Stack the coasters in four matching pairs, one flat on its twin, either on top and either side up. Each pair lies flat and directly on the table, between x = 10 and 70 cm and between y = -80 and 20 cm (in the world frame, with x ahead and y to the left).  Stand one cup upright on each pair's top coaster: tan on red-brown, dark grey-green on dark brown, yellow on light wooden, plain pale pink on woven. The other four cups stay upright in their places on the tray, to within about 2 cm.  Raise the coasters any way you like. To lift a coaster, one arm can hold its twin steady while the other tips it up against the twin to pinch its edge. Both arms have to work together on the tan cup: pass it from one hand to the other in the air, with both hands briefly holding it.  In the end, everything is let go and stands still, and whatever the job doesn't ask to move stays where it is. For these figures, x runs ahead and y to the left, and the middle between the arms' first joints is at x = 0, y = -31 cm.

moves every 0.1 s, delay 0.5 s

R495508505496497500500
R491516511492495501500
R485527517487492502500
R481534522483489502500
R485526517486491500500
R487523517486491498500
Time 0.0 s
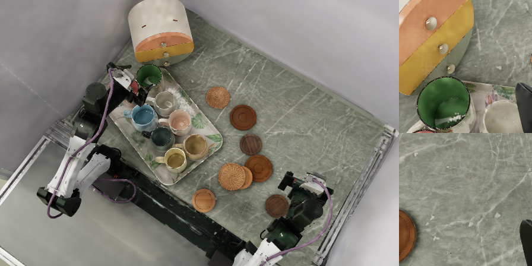C575 R585797292540537584591494459093 L448778374562516577576514436092

R487519519486491497500
R488515519488491497500
R487518521487490498500
R487520520486490498500
R488515520488491498500
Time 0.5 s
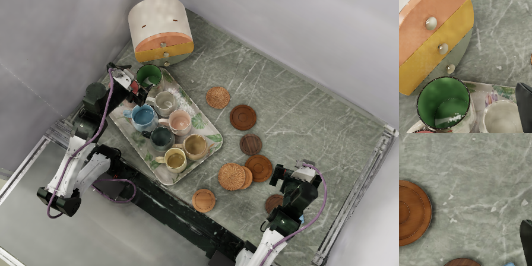C575 R577811299527555579596493472093 L448778374562516577576514436092

R486518521487489499500
R485520521487489499500
R487517520489490499500
R485521520487489499500
R484522520486489499500
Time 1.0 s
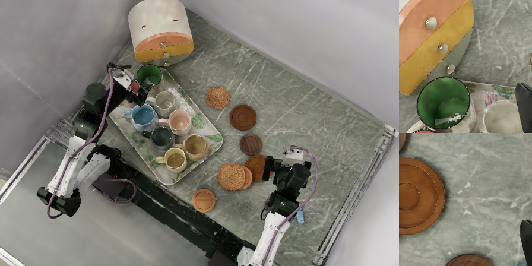C575 R571822306516570570599490487093 L448778374562516577576514436092

R486517520488490499500
R484521521487489500500
R483523519485488500500
R485519518487489500500
R484520516487489500500
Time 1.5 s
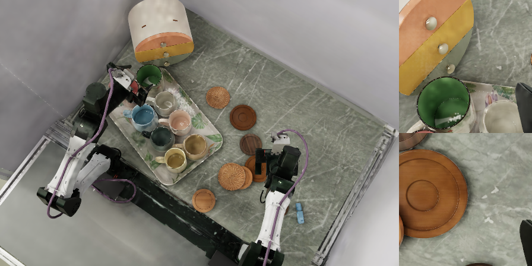C575 R565833313507582557600491501093 L448778374562516577576514436092

R486518511488491500500
R488514512489491500500
R489513511490492500500
R491508506492493500500
R492506505494494500500
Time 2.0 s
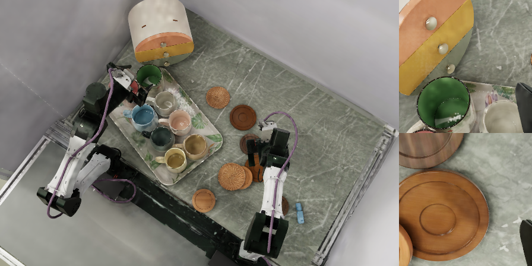C575 R559843321499591542599494515093 L448778374562516577576514436092

R493504503495495500500
R493503505495495500500
R494504505495495500500
R493504505495495500500
R493504504495495500500
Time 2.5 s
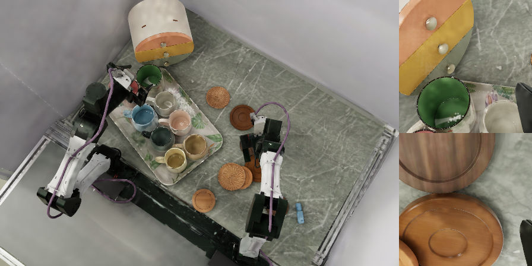C575 R555849325495595532597497523093 L448778374562516577576514436092

R494503503495496500500
R496500502496497500500
R497499500498497500500
R498497499
R498497499
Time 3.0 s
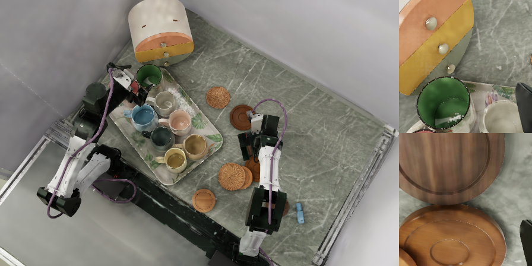C575 R554852327494596527597498526093 L448778374562516577576514436092

R497497499
R498497500
R498497501
R499497501
hold
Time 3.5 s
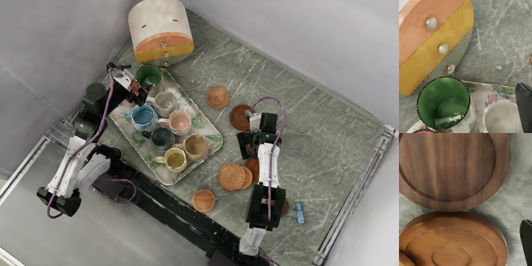C575 R553853327494597525596499527093 L448778374562516577576514436092

hold
hold
hold
R498506502
R496512503
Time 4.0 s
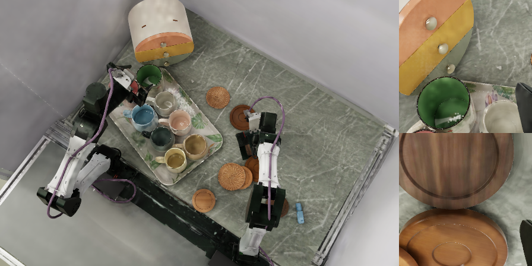C575 R553852327493597524596499529093 L448778374562516577576514436092

R494518505
R494523506
R495523505
R497520503
R498516503
R498514504499503500500
R497512506499503500500
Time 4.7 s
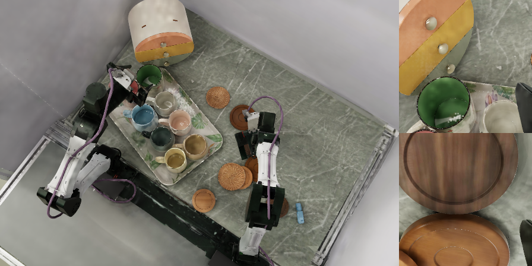C575 R551854328493597525595499531093 L448778374562516577576514436092

R497509510
R497504514
R498502515501503500500
R497503512
R497504511499503500500
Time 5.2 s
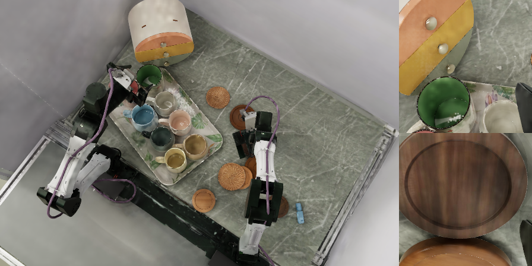C575 R550859330493597523595500531093 L448778374562516577576514436092

R498504506498503500500
R499504502498503500500
R501504498498503500500
R501504497498503500500
R501504498499503500500
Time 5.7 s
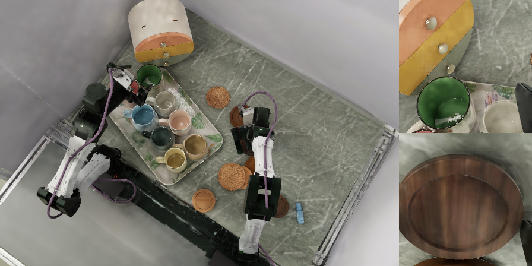C575 R549859336493596525595499532093 L448778374562516577576514436092

R501504498499503500500
R502504498499503500482
R501504498499502500482
R501504499499501500485
R501504499499501500485
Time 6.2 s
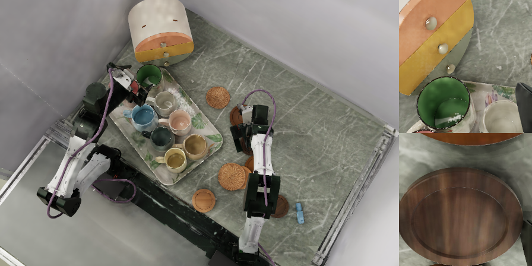C575 R548859336493597525595499531093 L448778374562516577576514436092

R501504499499500500485
R500503499
R501503499
R500503499
R500503499
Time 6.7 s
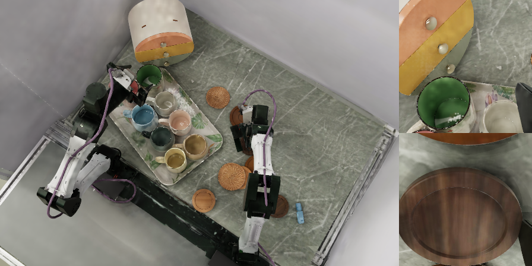C575 R548859336493597525596499529090 L448778374562516577576514436092

R500499499
R500495499
R500483499
R500472498
R500463498
R500455500
R501461500
R500468499503500500490
R500475498503500500490
R500476500504500500490
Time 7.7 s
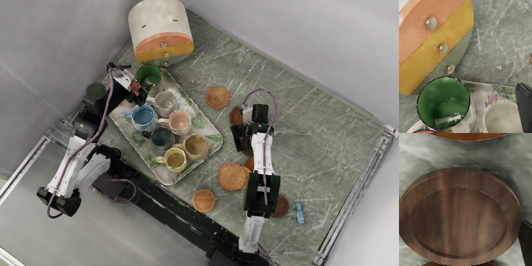C575 R548857336493597522596501529090 L448778374562516577576514436092

R500476502505500500490
R501476503506500499490
R500476504506500499490
R501478504506500499490
R501486503504500500490
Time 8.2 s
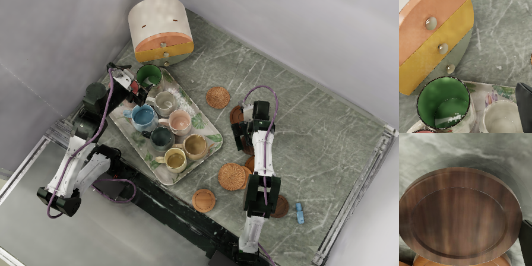C575 R548853335492598519596502529090 L448778374562516577576514436092

R500497501
R500505500
R499506500
R500506500
R499506500
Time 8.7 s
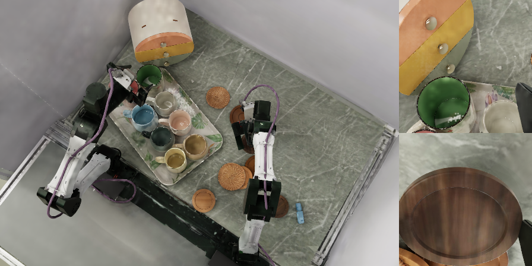C575 R548846336493597525596499529090 L448778374562516577576514436092

R500506500
R499505500
R500505500
R499505500
R499505500
R499504500
R500502500
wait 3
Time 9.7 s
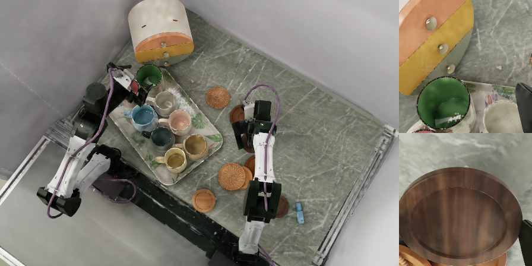C575 R548847336493597525596499529090 L448778374562516577576514436092

R502495492500502500490
R506491483500504500490
R511488470500507500490
R516482460501510500490
R519475461503511499490
R521475463505512499490
R520481462504512499490
R520488457502513499490
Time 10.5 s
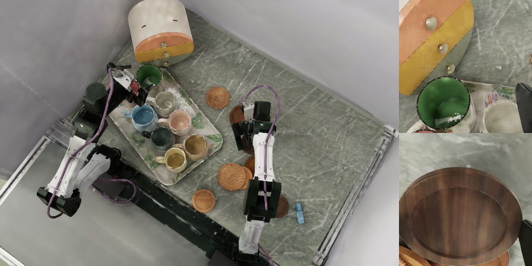C575 R548849332493598521596501528090 L448778374562516577576514436092

R516491467502511499490
R516492467502510498490
R516493466503510498490
R519495458502512498490
R517494465502511498490
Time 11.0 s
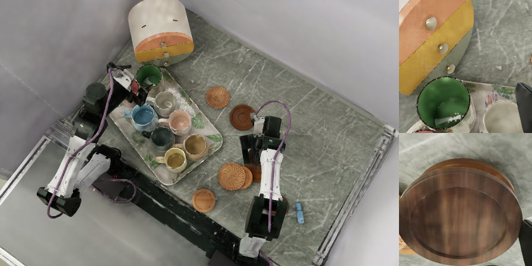C575 R555843316495597522599501515090 L448778374562516577576514436092

R517495467502510497490
R517497465502510497490
R519500456501512498490
R517499464501510498490
R516500465501509497490
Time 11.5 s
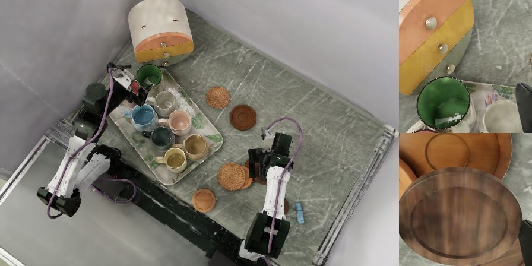C575 R561842302498597523600502502090 L448778374562516577576514436092

R515504464500508498490
R514506461499508498490
R515511463500507498490
R512514470501505498490
R509516477500503498490
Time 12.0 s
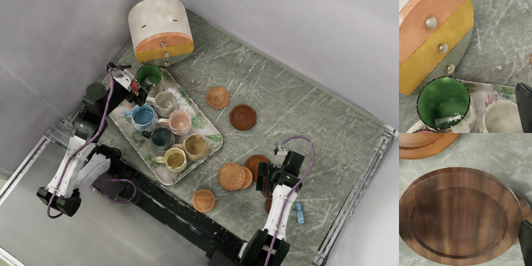C575 R567842290502597525599501488090 L448778374562516577576514436092

R506517487
R504515495502499498490
R503516498502499498490
R502513497
R502512498
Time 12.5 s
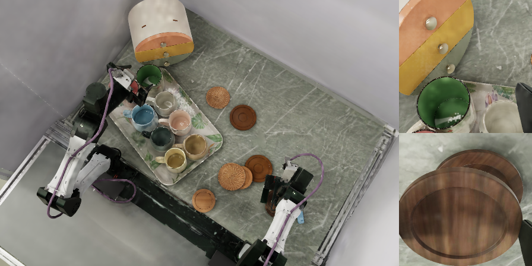C575 R571847276504597522597501477090 L448778374562516577576514436092

R501512498
R500513497
R500514496
R499514496
R500513497
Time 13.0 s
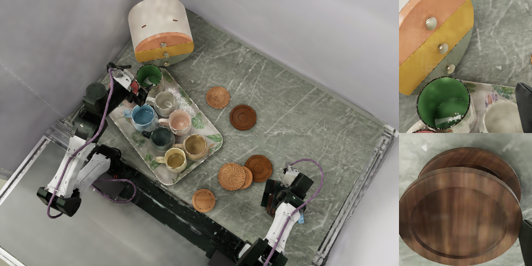C575 R572851276506597524597500477090 L448778374562516577576514436092

R500510497
R500507497
R499505496
R498505495
R498504495
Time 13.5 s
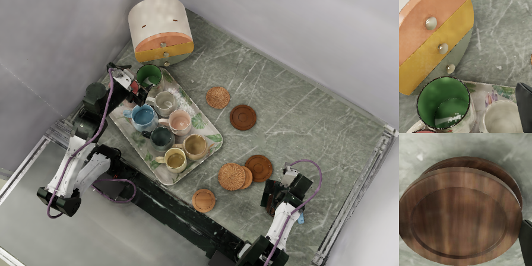C575 R572854276506597524597500477090 L448778374562516577576514436092

R499502497
hold
hold
hold
hold
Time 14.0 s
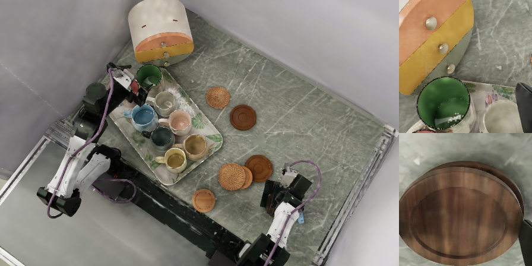C575 R572856275506597524597500477090 L448778374562516577576514436092

R502499500
R505499500
R505499500
R504499501
R502499502500499500514
R501499503
R501499503
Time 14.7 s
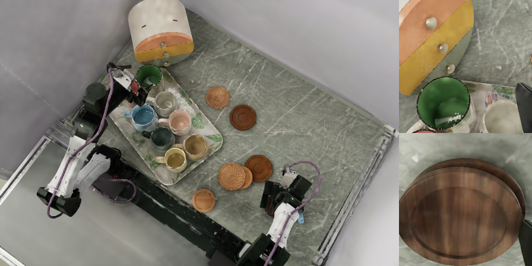C575 R572856274506597524597500477090 L448778374562516577576514436092

R501499503
R501499503
R501498503
R502497503
R502497503
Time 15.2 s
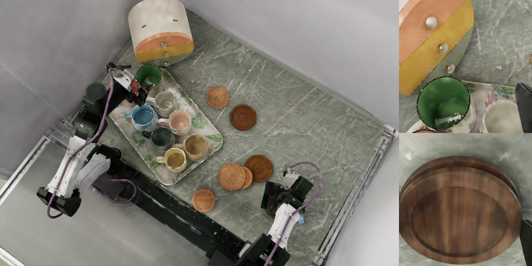C575 R573856274506597524597500477092 L448778374562516577576514436092

R501491500
R499486497
R498478494
R497471493
R495467493
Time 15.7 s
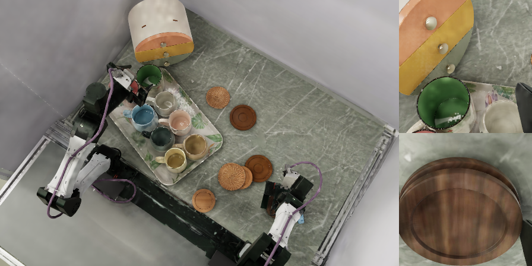C575 R573856275506597524597500478092 L448778374562516577576514436092

R492467492
R482478491497503502500
R472487491496504503500
R460497491494506503500
R454502492494508503500
